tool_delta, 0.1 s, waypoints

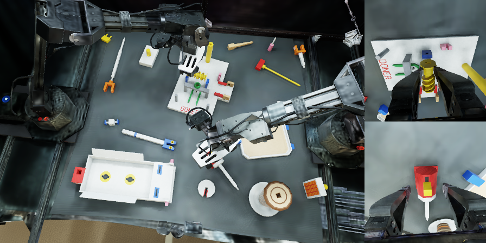R 110 770 191, 1 100 0, 82 0 58, 59. L 40 725 479, -6 100 1, 32 1 95, 17. Camera 802, 1 93 38, 100 -1 0

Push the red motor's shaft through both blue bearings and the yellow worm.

R499500501501501499461 L500500499500499499483
